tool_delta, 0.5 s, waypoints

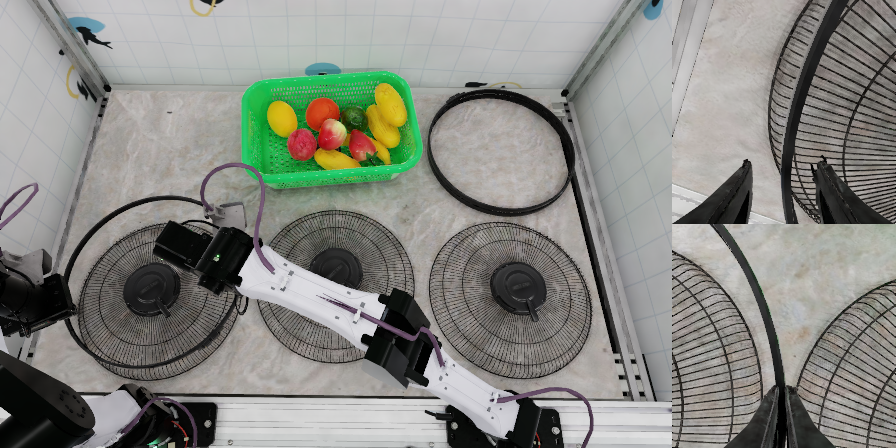R -172 762 287, -7 88 47, 98 -2 19, 4. L -478 768 180, -2 100 6, 90 0 44, 33. Camera 857, 0 91 42, 100 0 0

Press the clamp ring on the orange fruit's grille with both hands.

R500500500500500500496 L499499501500500500467
